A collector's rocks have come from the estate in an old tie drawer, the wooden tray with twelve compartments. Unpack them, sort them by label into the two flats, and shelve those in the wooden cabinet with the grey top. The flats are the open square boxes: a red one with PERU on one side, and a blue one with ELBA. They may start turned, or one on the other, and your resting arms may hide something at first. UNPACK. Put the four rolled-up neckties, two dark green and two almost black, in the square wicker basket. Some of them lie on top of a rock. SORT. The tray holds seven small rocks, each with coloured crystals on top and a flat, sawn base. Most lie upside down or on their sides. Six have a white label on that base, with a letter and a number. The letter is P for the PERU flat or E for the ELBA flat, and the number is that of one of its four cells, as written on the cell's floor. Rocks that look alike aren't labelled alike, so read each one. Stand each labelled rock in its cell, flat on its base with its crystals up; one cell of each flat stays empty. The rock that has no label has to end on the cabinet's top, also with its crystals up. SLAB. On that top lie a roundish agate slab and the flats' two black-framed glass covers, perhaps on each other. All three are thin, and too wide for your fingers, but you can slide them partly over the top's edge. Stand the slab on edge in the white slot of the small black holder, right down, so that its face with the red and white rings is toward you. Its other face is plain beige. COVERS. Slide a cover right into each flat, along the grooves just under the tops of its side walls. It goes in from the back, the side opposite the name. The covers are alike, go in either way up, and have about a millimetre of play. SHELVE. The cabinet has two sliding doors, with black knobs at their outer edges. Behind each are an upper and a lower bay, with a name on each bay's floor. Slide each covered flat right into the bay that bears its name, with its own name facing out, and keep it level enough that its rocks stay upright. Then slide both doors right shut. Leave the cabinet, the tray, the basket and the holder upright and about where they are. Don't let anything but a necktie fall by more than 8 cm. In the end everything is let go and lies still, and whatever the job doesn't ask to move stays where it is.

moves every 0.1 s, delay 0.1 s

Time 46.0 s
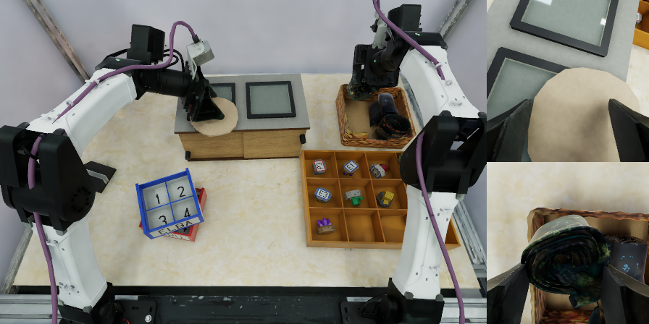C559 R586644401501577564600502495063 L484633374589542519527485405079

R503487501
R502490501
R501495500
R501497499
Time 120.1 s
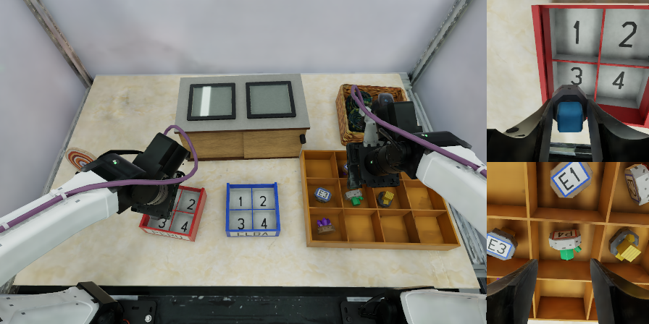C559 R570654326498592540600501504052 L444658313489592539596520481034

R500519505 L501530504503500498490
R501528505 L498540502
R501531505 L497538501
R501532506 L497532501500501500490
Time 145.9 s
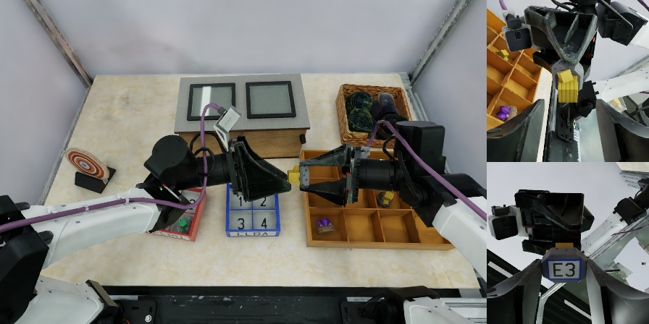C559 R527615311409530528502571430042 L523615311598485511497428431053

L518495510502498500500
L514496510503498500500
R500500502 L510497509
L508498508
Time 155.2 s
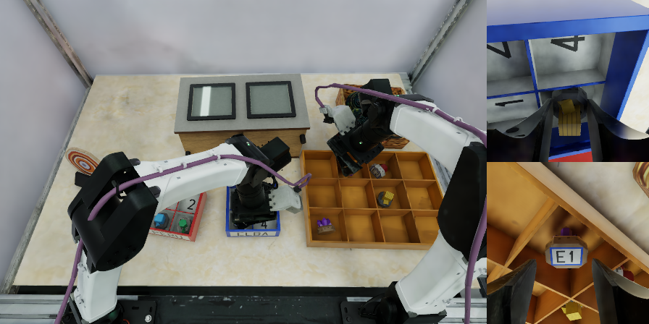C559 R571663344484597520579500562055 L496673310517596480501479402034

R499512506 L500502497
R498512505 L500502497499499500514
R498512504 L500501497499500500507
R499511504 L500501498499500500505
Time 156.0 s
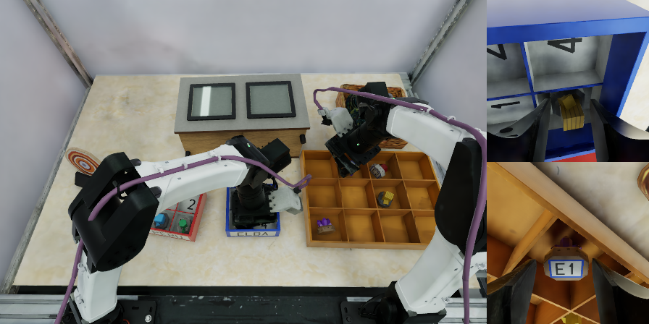C559 R570667345483597520578501562055 L496674309517596479501478402040

R500499501500500500477 L499500500
R501499501500500500477
R501499500500500500483 L498495499499500501500
R501499499499500500491 L496490499
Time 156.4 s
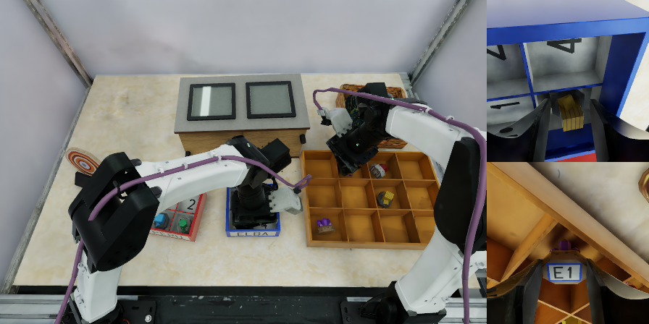C559 R570667345482596520578501562042 L496674309517596479501478402040

R501495497498500500491 L496478500499500502500
R501492495498500500491 L496466501499500502500
R501492495 L498467502
R501478496 L499459504
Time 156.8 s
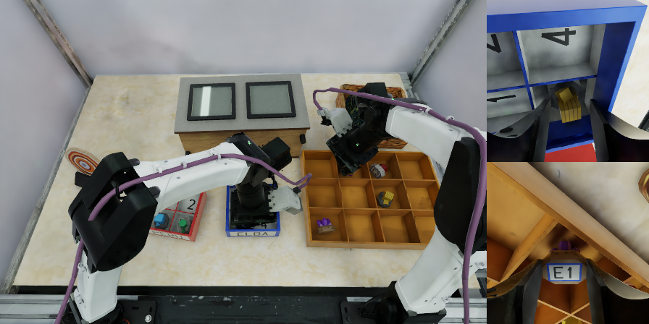C559 R570667345482596520578501563042 L496670308515596477502477403040

R501463495498500500490 L498454504
R501455499500500500490 L501453506502500498500
R500451505503500500490 L504456507503500496500
R500461502503500500490 L500469503502500497500
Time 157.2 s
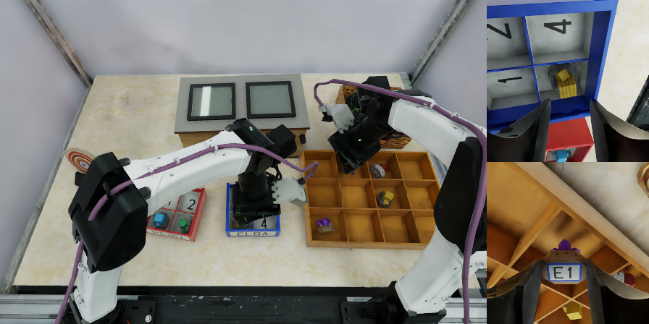C559 R570660346482597518578502563042 L497662309515596477501477403040

R501471499 L498476502
R501479496 L498479503502500498500
R501482497 L500480504503500497500
R500482499 L501480505503500497500
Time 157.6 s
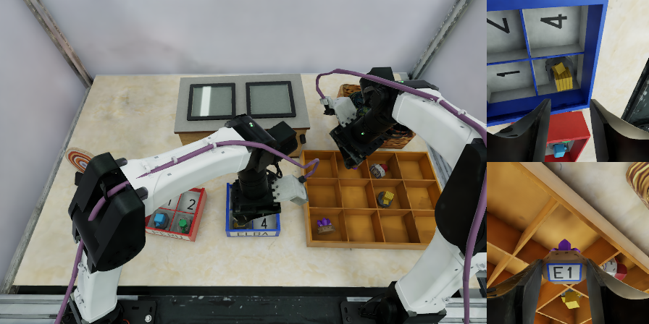C559 R570657345482597517578503563042 L496660309514596476502475403040

R500482501504500500490 L501481505504500496500
R500483502504500500490 L501483505504500496500
R500487502503500500490 L500487504503500497500
R500494501 L499494503
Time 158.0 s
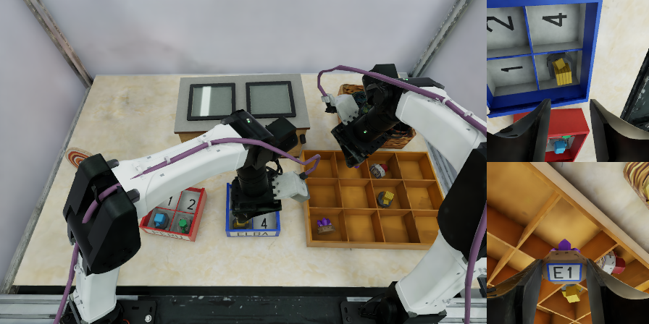C559 R570653345482596520578501563042 L497655309517596479501478402040

L499501503
R500504499 L498505501
R500504499 L499505501
R500504500 L500505500
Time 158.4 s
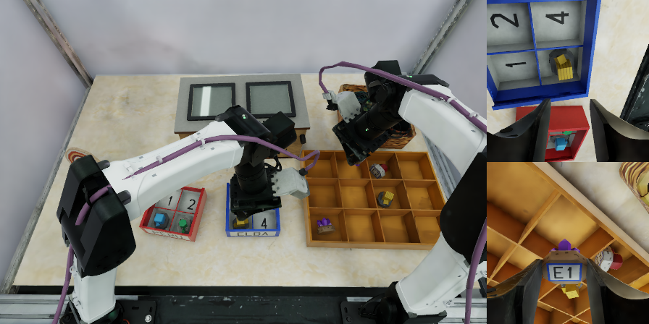C559 R570652345482596520578501563042 L497654310518596479501479402040

R500504500 L500505500
R500503500 L500505500
R500503500 L500505500
R500503500 L500504500
R500503500 L500504500
R500503500 L500504500
R500503500 L500503500
R500503500
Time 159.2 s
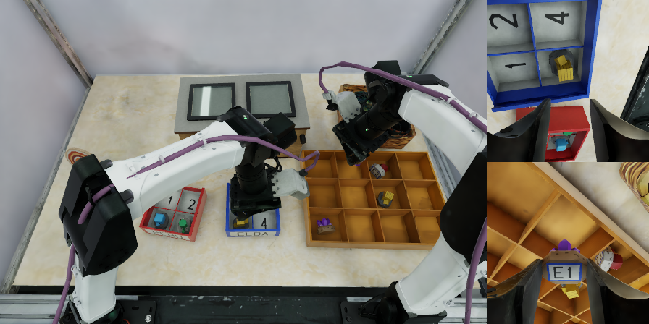C559 R570652345482596520578501563042 L497655310517596479501478402040

R500502500
hold
hold
hold
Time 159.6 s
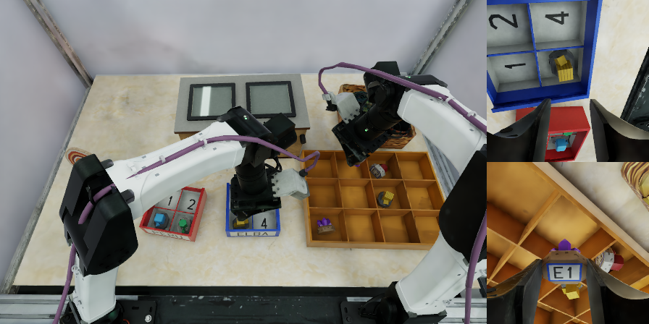C559 R570653345482597519578502563042 L497655310517596479501478402040

R496498497499501503490 L500499500501500497500
R491496494498502506490 L500497499501500494500
R481493487495504513490 L499493497503499487513
R473489481493505519490 L501485497504498480513
R466485476491507524490 L504475498507497473510
R462481473490508526490 L511469501508497468500
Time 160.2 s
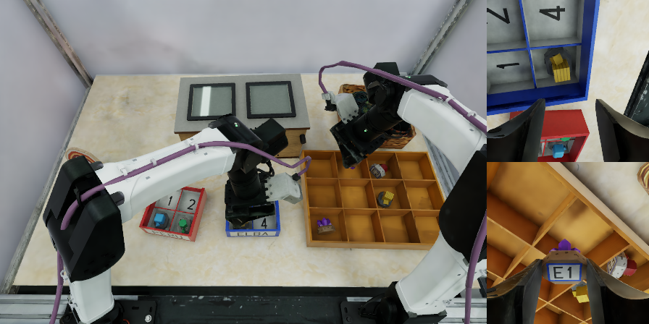C559 R565652343471595515578514561042 L494656308526595480501479402052

R460478471490508528490 L513472500508497467500
R460475469490509529490 L514476499507498467500
R459474467489509530490 L515477499507498468500
R459475465488509530490 L516476500507498467500
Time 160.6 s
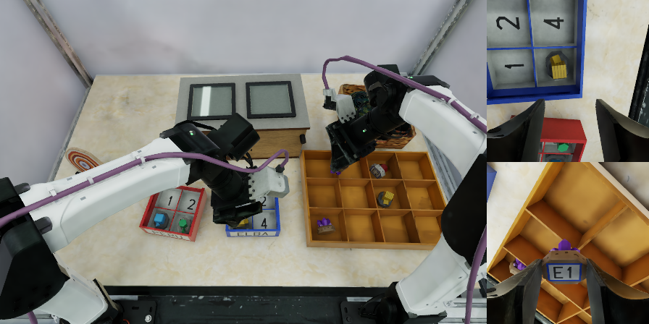C559 R555649337451587510576536554042 L493652307549586487500485401052

R459476466487509530490 L516473501507498466500
R459476466487509530490 L515472501507497466500
R459474469488509531490 L515470500507497466500
R458472471489508531490 L516469500507498466500
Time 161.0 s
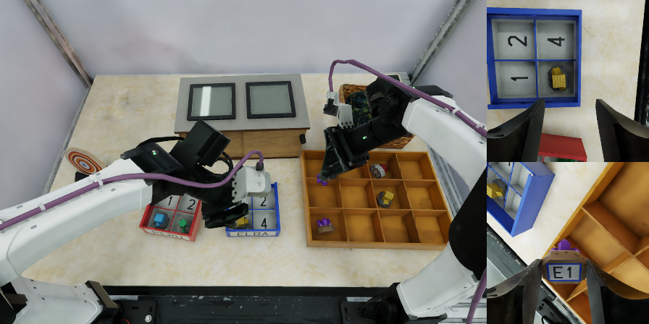C559 R546646328433574504568560542042 L494648306570571494501491400053

R457471474491508532490 L516468499507498466500
R456470475491508532490 L515468500507498466500
R456470475491507532490 L513467499507498466500
R455468476492507532490 L513465500507499465500
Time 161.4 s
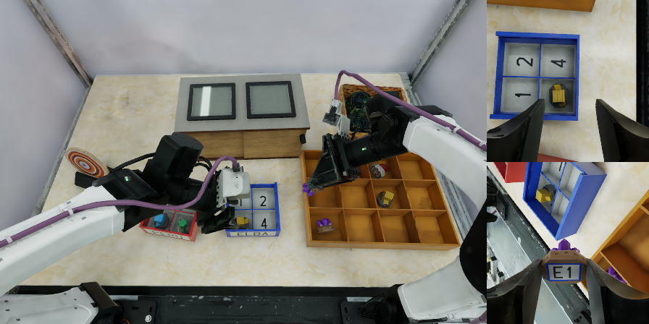C559 R536643320417556505555578529042 L495645305586551500503496400053

R457467478492507533490 L512462500508499465500
R458466479492507533490 L511461499509499465500
R460464481493506533490 L510460498509499466500
R464463485494505531490 L508459498510500468500
